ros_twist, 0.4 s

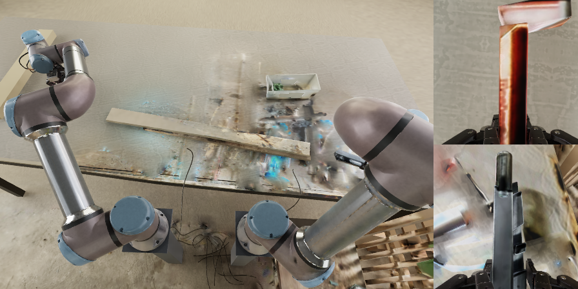R 301 -683 73, 0 0 -100, -93 38 0, 47. L 685 742 54, -1 0 -100, -37 93 0, 32. Camera -189 -41 976, 53 0 -85, 3 -100 2

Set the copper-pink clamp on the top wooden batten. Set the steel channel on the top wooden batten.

right_twist: {linear: {x: 0.001, y: -0.002, z: -0.001}, angular: {x: 0.00, y: 0.00, z: 0.00}}
right_gripper: {position: 0.006}
left_twist: {linear: {x: -0.001, y: -0.002, z: 0.000}, angular: {x: 0.00, y: 0.00, z: 0.00}}
left_gripper: {position: 0.000}
